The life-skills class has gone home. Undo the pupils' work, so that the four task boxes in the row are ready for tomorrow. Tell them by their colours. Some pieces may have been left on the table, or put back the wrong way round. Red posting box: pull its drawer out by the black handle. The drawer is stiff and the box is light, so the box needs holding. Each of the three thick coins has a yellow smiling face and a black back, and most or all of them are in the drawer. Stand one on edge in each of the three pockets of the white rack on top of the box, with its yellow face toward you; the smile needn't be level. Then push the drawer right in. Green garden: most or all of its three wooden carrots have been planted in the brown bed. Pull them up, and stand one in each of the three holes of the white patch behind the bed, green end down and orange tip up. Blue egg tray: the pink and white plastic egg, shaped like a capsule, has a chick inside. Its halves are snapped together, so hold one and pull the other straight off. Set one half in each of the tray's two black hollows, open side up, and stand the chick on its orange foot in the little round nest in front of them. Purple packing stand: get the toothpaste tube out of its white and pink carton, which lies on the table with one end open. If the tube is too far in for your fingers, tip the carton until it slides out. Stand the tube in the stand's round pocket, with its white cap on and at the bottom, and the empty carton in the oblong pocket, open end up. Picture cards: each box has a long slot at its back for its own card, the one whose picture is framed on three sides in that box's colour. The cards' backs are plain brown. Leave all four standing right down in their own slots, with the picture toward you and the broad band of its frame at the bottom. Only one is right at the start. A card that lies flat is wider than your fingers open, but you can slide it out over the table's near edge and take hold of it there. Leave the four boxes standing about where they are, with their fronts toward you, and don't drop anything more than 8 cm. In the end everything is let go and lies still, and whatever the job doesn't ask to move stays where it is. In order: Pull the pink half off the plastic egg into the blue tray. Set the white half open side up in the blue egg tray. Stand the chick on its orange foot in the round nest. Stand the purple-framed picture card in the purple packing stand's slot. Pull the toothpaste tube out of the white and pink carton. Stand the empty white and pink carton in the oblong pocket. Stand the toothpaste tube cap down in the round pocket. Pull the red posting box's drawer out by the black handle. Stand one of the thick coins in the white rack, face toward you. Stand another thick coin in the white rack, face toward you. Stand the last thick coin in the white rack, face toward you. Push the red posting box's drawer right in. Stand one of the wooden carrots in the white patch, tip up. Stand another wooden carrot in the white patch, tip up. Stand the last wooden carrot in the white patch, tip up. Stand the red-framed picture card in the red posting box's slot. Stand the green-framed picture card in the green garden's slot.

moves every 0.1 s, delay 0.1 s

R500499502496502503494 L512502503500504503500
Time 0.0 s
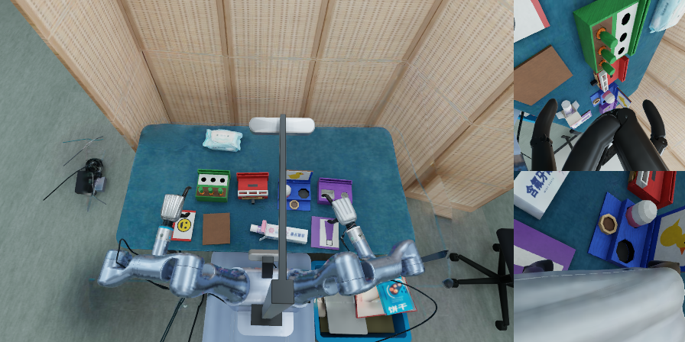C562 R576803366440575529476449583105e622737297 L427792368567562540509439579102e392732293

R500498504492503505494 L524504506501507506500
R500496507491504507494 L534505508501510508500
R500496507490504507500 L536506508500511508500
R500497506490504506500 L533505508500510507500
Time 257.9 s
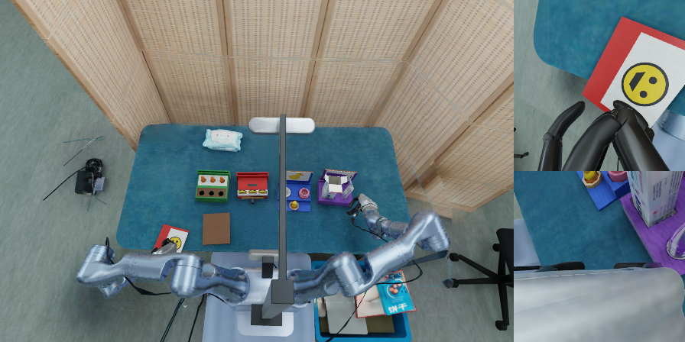C562 R602808366432573505549540577032e619696310 L397820323450584522586545524034e389711289

R499498503490515505500 L496500491505513511500
R495499501491515505500 L495502491506513511496
R492498502492517505500 L495503491506513512500
R488496501494517506500 L495505490505513512500
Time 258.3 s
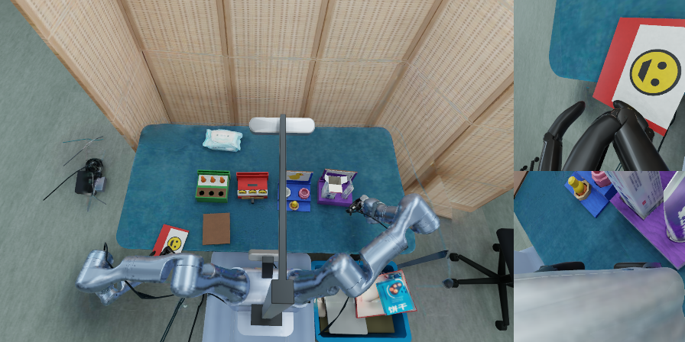C562 R600807367429570511561553558032e611689319 L396821319442571540580559511034e389713285

R485495502495517507500 L494505490505513511500
R482495501495517507500 L494506491505512512500
R479494503496517507500 L494506491506512512500
R475493503496517507500 L494506492505512512500
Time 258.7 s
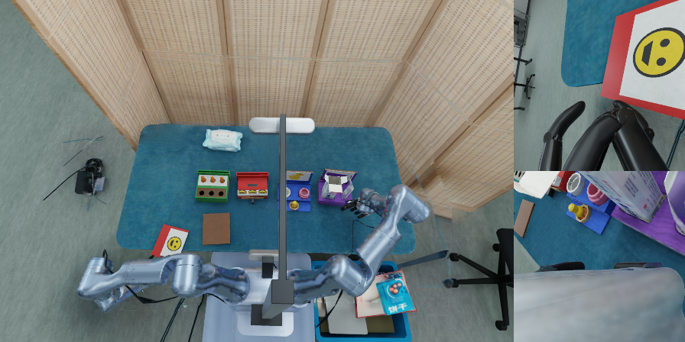C562 R594805367427564523567562541032e604686324 L394823315440559554571571502034e389715282

R473493503497517507500 L493506492505512513500
R468491504497517507500 L494506494505512513500
R465491503497517508500 L494508494505511513500
R463490503497516508500 L495507496505511513500
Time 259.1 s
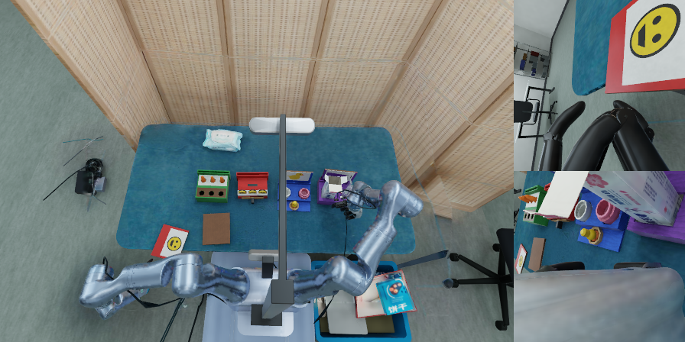C562 R583802368428558539568571520032e600684327 L391826312442542569555583495034e389719277

R464491502496514507500 L496507496504510512500
R474493502498510505500 L496504498503506508500
R474493501498509505500 L497504499503506507500
R470491499496511506500 L497505500504508510500
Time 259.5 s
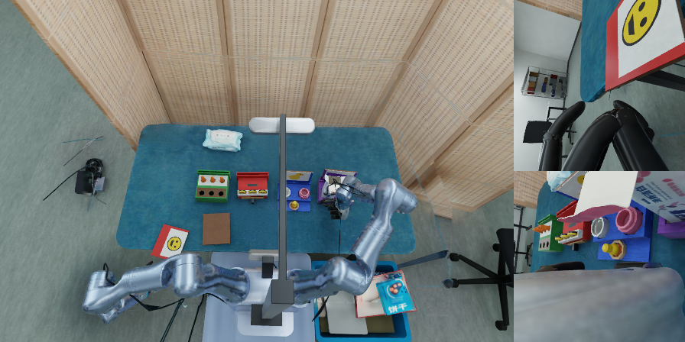C562 R571799369432553550563577504032e596684329 L390828310446530579541591494034e390722273

R468491501497509506500 L497505500503507509500
R470491500497509505500 L497505501503506508500
R467490498497510505500 L498505502504508509500
R465490498497510506500 L498506500504507509500
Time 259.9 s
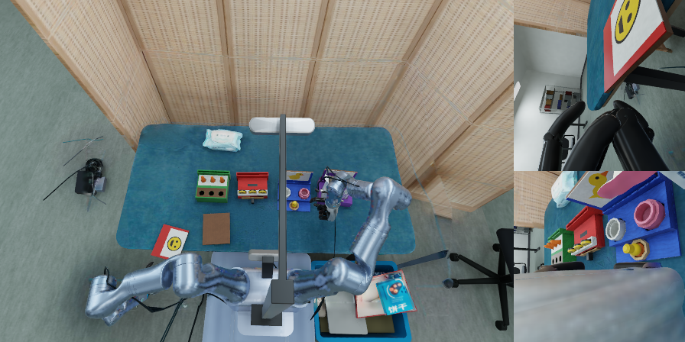C562 R558795369436551558557582491032e593684331 L389831310453519586527596494034e391725271

R465490497496509506500 L498506501503507509500
R466489497496509506500 L498507502503507509500
R467489497497508505500 L498506503504507508500
R480493498498505503500 L499503502503504505500
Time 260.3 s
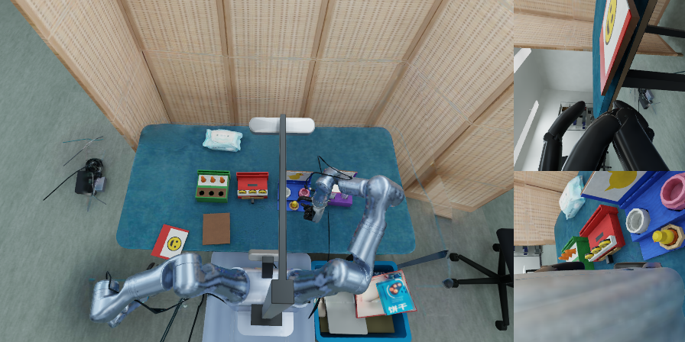C562 R543791368442548565547586478032e589684333 L389834309463508592512599496034e392729268

R483494498498503503500 L499503504503505506500
R484494498498504503500 L499505506503507508500
R482493498498504503500 L498506506503506507500
R491496499 L499503504502503504500
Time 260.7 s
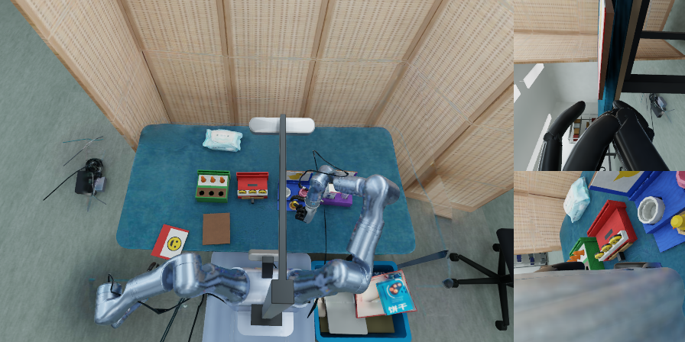C562 R538789368443548567542587474032e587684334 L389836311470502595503600499034e394731267

R496499500 L498500507
L497499510
L496498511
L497498510
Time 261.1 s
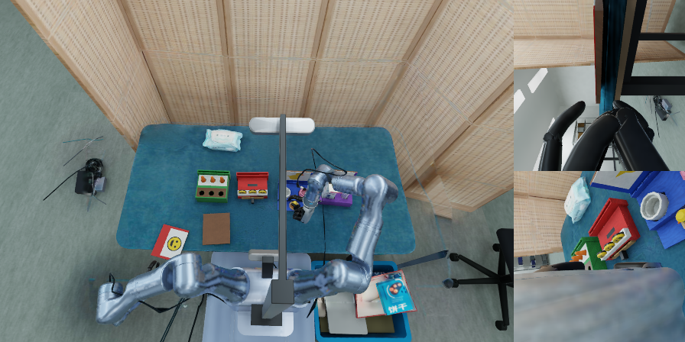C562 R536788367444548567541587473032e586684334 L389837313471501596501600499034e394732268

L497499509
L497499510501500501500
L496499510
L498498507
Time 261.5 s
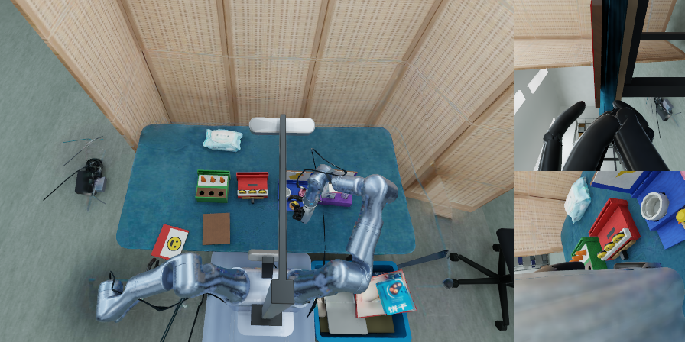C562 R536788367444548567541587473032e586684334 L388837316472501596500600499034e393732269

L498498504
L498498502
L499498502
L499498502
L499499502
L499499502
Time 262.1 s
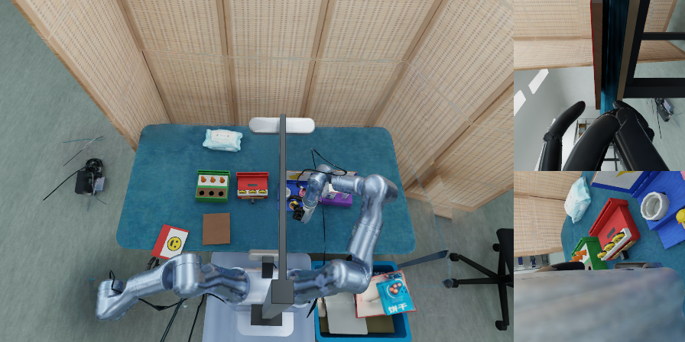C562 R536788367444548567541587473032e586684334 L387837316472500596500600500034e393732270

L500499502
hold
hold
hold
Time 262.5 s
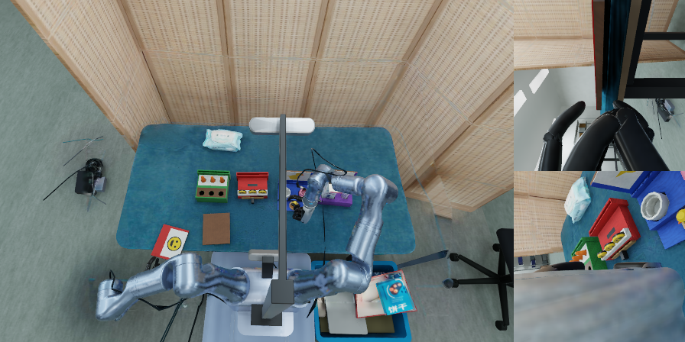C562 R536788367444548567541587473032e586684334 L387837317472500596500600500034e393732270

hold
L497500508
L495500516
L494500517
L495500514
L497500507
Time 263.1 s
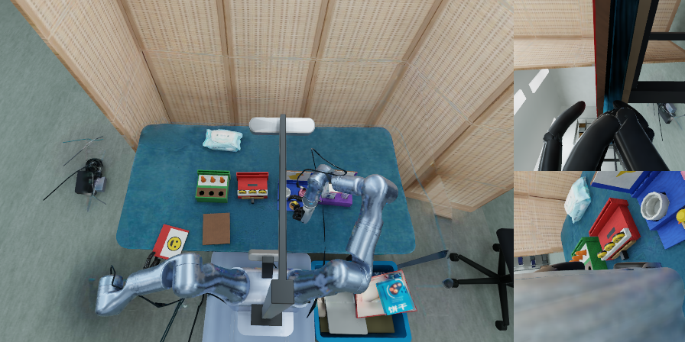C562 R536788367444548567541587473032e586684334 L386836323471500596500600500034e393732273

L499501502
L500501499500500500468
L500501499500500500468
hold
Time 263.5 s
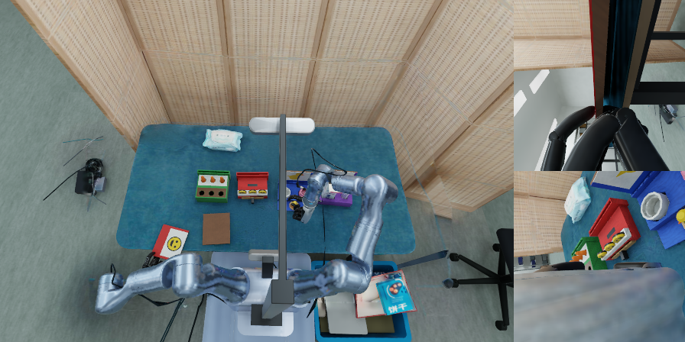C562 R536788367444548567541587473032e586684334 L385836324472500596500600500006e392732274

hold
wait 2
R495498493 L500487499
R490497486 L500473500
R484498485 L506468506500501498500
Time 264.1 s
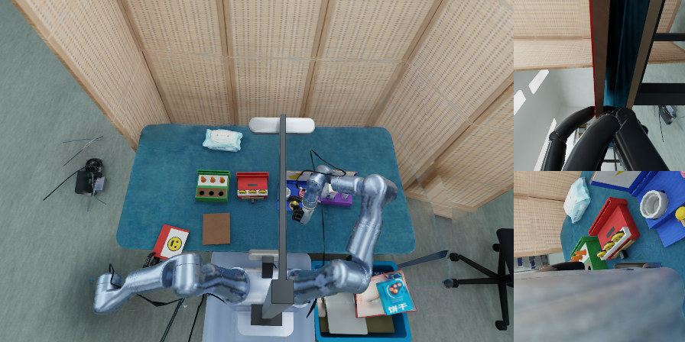C562 R535788365444548568541587472032e585683334 L386833324472500596501600500006e391729274

R482500489 L515471511499503496500
R481501490 L520472513499503496500
R485503496 L522477513499503494500
R489504503 L525480514500502493500
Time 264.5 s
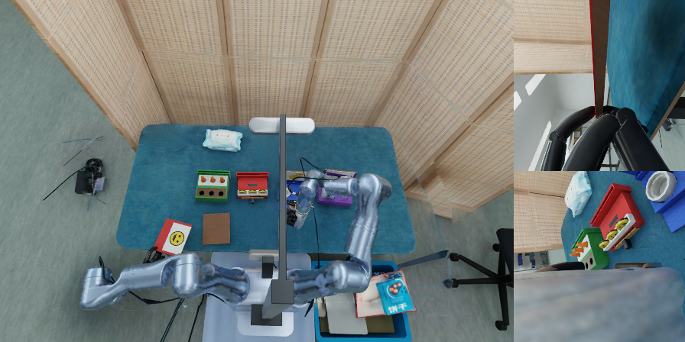C562 R527788361444548567541587472032e581683336 L393820328474503597508600499006e389715277

R492505506 L529481515500503492500
R495503503 L518489509500501495500
R499502501 L518491509500500494500
L526491511500498490500
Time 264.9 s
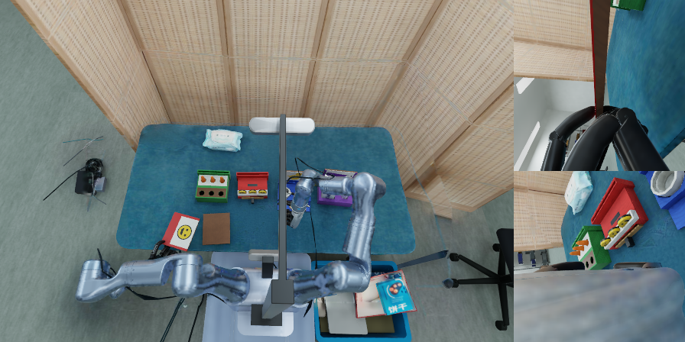C562 R525789363444548567541587473032e579685337 L401815332476505597516599498006e389711280

L533488515501498488500
L532489514499496488500
L531489515498494488500
L525491513498495490500
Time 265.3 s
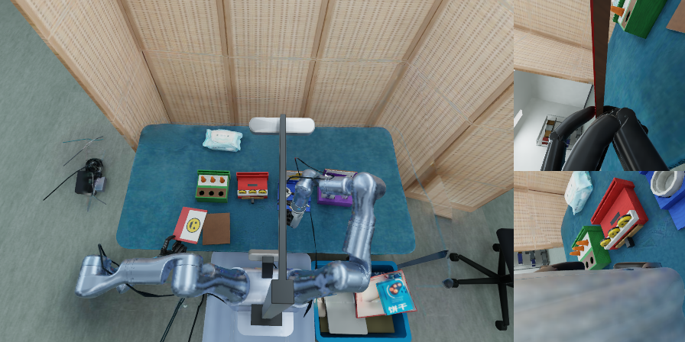C562 R525789363444548567541587473032e579685337 L414811337472511595533594499006e389709283

L523489515496494491500
L524486517494492490500
L520487515496494492500
L517487515496495493500
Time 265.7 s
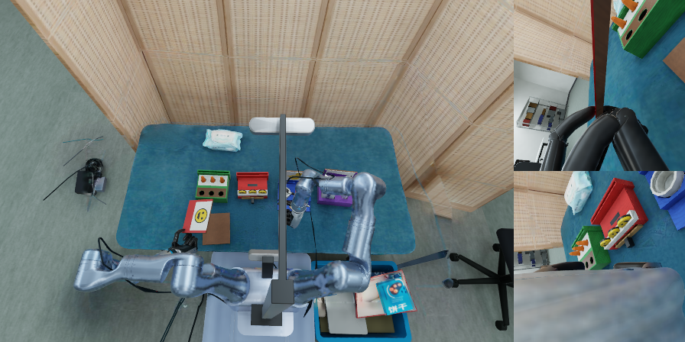C562 R525789363444548567541587473032e579685337 L425806344465522591548588497006e389705287

L518484518494493492500
L519481520495494493500
L517481520495494494500
L517480521495494493500
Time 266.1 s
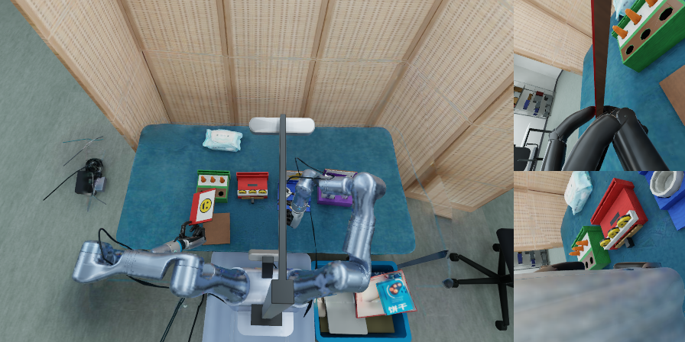C562 R525789363444548567541587473032e579685337 L432800351459535584557582495006e391699292

L520477524495494492500
L512486514497497496499
L512486515499499497499
L515485519499497495499
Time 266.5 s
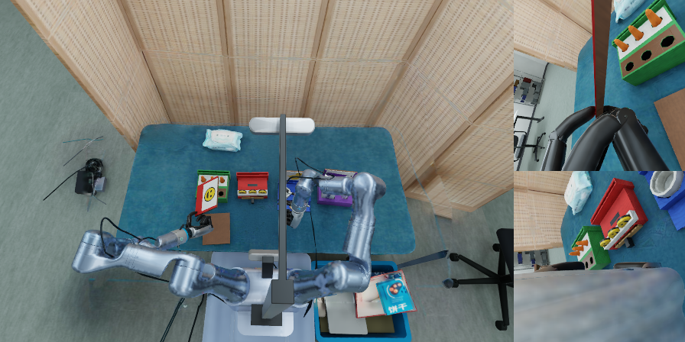C562 R525789363444548567541587473032e579685337 L437793357456543579565576494006e393693297

L522478526500497493499
L513487515499498496499
L515490516503500497499
L520491520504499495499
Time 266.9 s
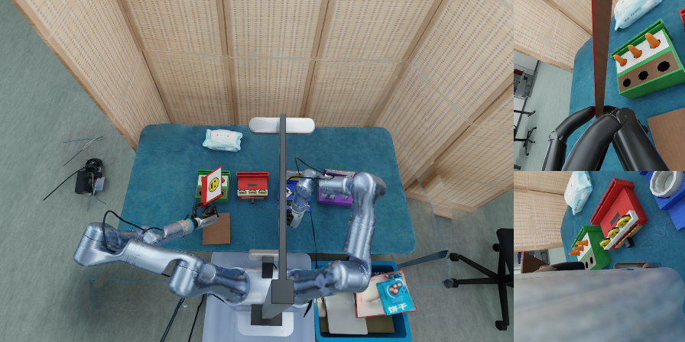C562 R525789363444548567541587473032e579685337 L444787365457546578570572497006e394691300

L526487524504498492499
L516492515502499495499
L519497513504501496499
L526501516508502496499
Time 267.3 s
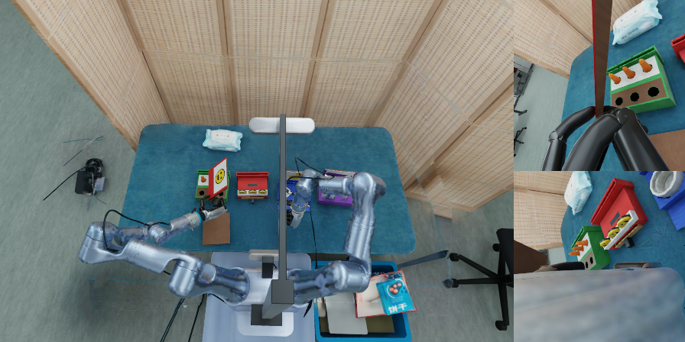C562 R525789363444548567541587473032e579685337 L452784372459544580575566501006e393697302

L533501518508502494499
L519501511504500495499
L520504508504502498499
L527510508507504501499
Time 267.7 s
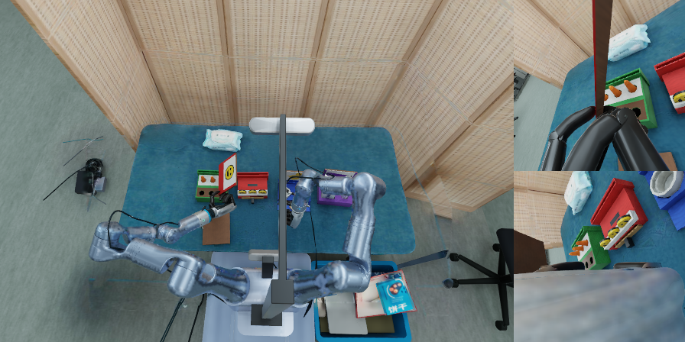C562 R525789363444548567541587473032e579685337 L463784378464537586578563505006e393710307

L534513507506505500499
L521509504503502499499
L520510500501503502499
L526515498500505506499
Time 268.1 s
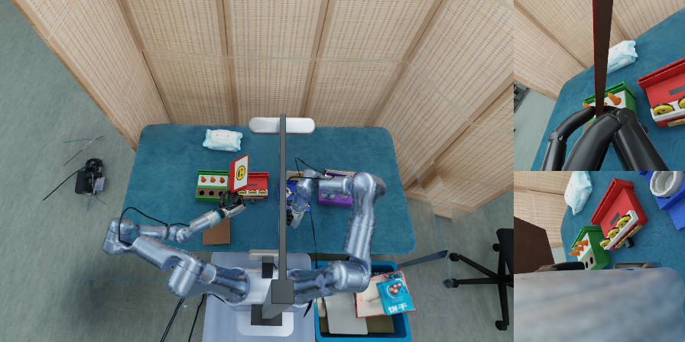C562 R525789363444548567541587473032e579685337 L472788380469531590578563505006e397718314

L532518497499506507499
L519511498500504504499
L518512495497504507499
L524516492494505512499
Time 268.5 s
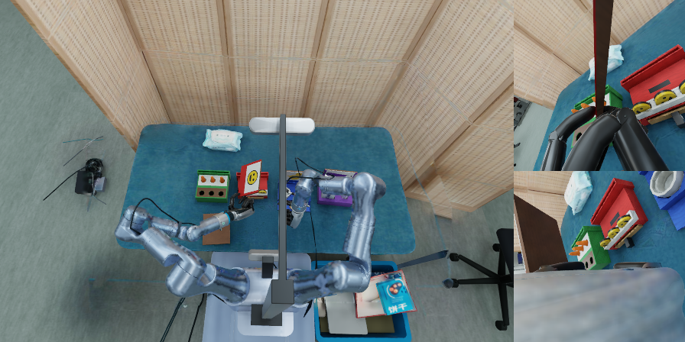C562 R525789363444548567541587473032e579685337 L482795379472528592570571499006e406720326

L522512492494504508499
L517510492494504509499
L516511492493504512499
L516508492494503509499
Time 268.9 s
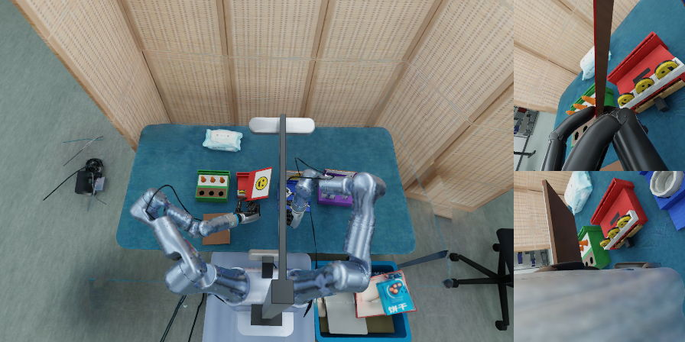C562 R525789363444548567541587473032e579685337 L491800375473534590559580487006e420713338

L512506494495502508499
L510506493495502508499
L510505494495503507499
L508505495496502505499
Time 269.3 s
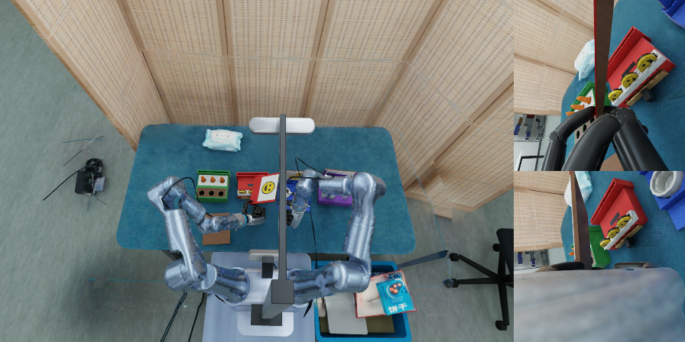C562 R525789363444548567541587473032e579685337 L496802372472538588550584480006e433706344

L506503497497501504499
L505503497497501504499
L505504496497502504499
L505504497497501504499
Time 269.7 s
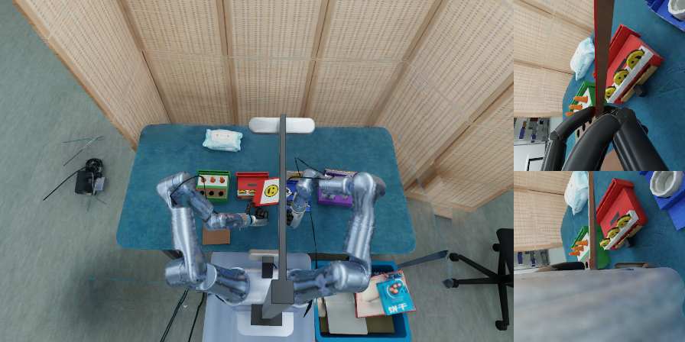C562 R525789363444548567541587473032e579685337 L498804371471540587545586476006e440702346

L504503497497501504499
L503501498
hold
hold
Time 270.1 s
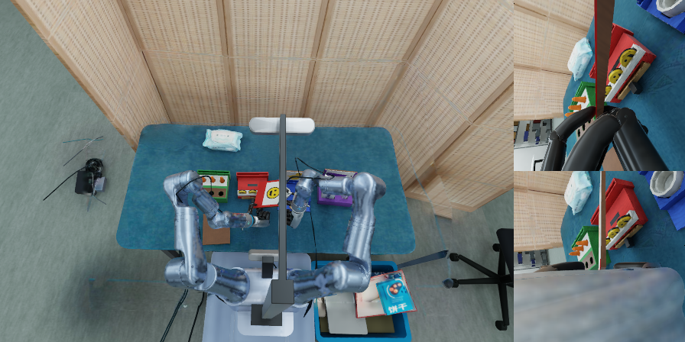C562 R525789363444548567541587473032e579685337 L499804370471541586542587473006e446699346

hold
R497504503
R494507505501500501500
R494507505
R496505504500500501500
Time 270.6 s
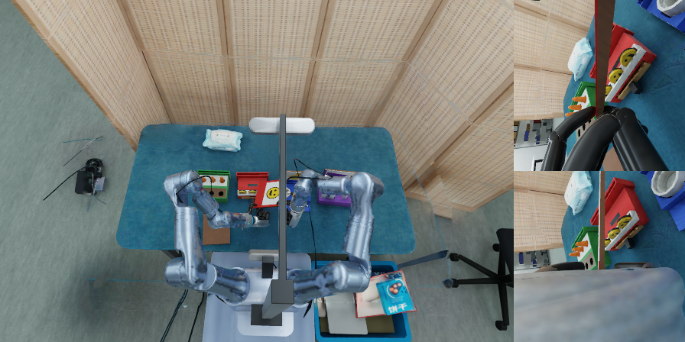C562 R523792364443547568541587473032e578687338 L499805370471541586541587473006e446699346

R496504504
R496504504
R496503504
R496503505
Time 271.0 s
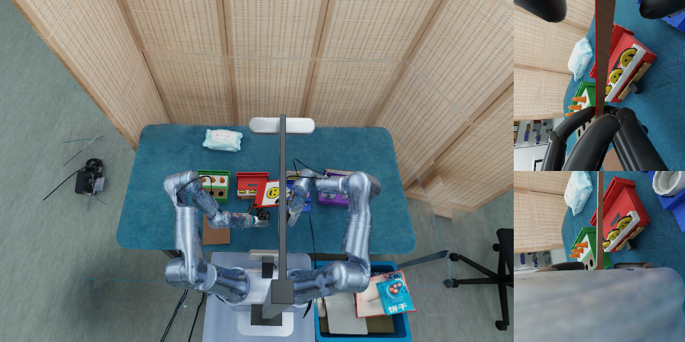C562 R522793366443547568540588473032e577689339 L499804370471541586541587473006e446699346

R496502503
R497500500
R499499500
R499499500500500500469
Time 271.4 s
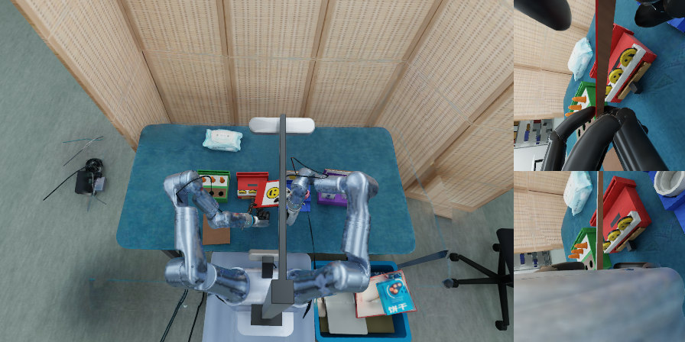C562 R521794367443547568540588473032e576690340 L499804370471541586541587473006e446699346

R499500500500500500469
hold
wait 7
L500500501501500500523
L500500501501500500523
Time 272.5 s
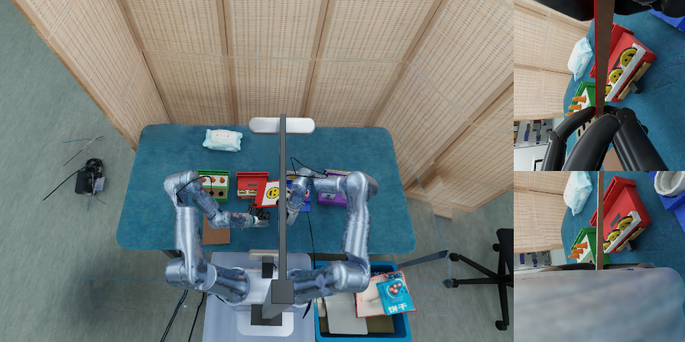C562 R521794367443547568540588473006e576690340 L499805370471541586541587473007e446699346

L500500500500500500512
hold
hold
hold
